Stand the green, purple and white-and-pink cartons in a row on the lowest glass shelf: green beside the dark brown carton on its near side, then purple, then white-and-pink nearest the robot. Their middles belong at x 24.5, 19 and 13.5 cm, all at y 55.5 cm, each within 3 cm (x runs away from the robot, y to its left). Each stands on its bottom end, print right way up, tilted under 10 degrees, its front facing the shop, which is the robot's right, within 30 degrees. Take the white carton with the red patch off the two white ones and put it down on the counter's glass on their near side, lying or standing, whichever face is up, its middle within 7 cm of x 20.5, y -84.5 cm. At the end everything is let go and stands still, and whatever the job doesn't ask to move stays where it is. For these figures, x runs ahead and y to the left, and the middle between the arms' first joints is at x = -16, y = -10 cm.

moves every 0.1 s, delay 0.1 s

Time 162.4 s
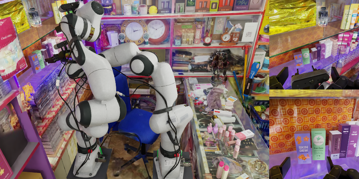C531 R354628574411523540541502591076e507611500 L390578554430540559564500577089e455634429

R617537538485523483500
R612532541484523485500
R608529545484524488500
R606527548483525489500
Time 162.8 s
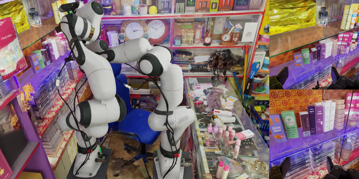C531 R383635586424541551558505582076e520602486 L390578554430540559564500577089e455634429

R604525550483526491500
R602524550483526491500
R602524549484526492500
R602524546484526493500
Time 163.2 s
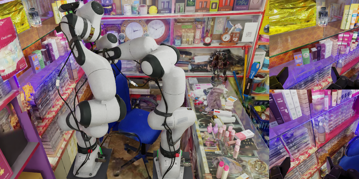C531 R409641603440555558574511566076e524600480 L390578554430540559564500577089e455634429

R604524540483527494500
R605524534483527495500
R606523527483527496500
R606523521484528497500
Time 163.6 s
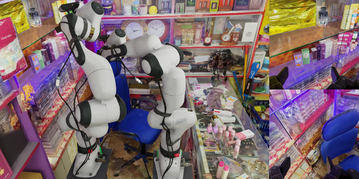C531 R435649617457568560588515546076e526600480 L390578554430540559564500577089e455634429

R607524514485528498500
R608526509485528499500
R610528502485528500500
R611530497485529501500
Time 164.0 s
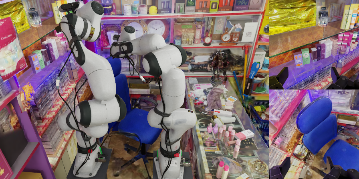C531 R463656626471577557596519522076e528600480 L390578554430540559564500577089e455634429

R610530492486529502500
R609531488486529502500
R607531483487529503500
R606531480487529504500
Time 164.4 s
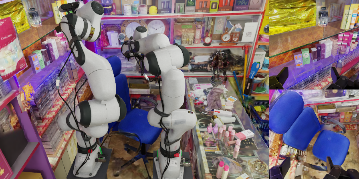C531 R492666629483584552597522495076e531599480 L390578554430540559564500577089e455634429

R605531477488529504500
R604531474488528505500
R602531471488528506500
R600531470489528506500
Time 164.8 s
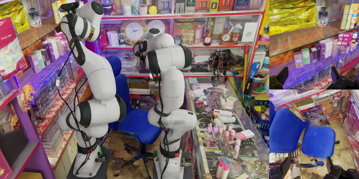C531 R522676628493589546592523470076e533599480 L390578554430540559564500577089e455634429

R597531469489529507500
R595532470490529508500
R593533471490529509500
R593535473490528509500
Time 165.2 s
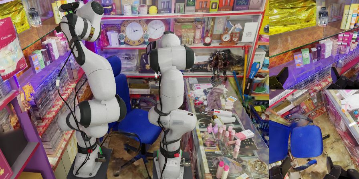C531 R551684622499592539581524446076e537599481 L390578554430540559564500577089e455634429

R592536474490529510500
R591536475491529510500
R590535476491529510500
R589533477491529510500
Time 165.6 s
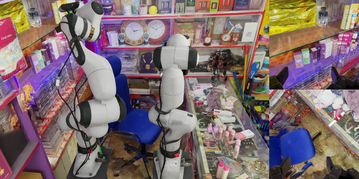C531 R579694616502595531563523426076e542600485 L390578554430540559564500577089e455634429

R589532477491530510500
R589531477492531510500
R589530475492532510500
R589530473492532509500
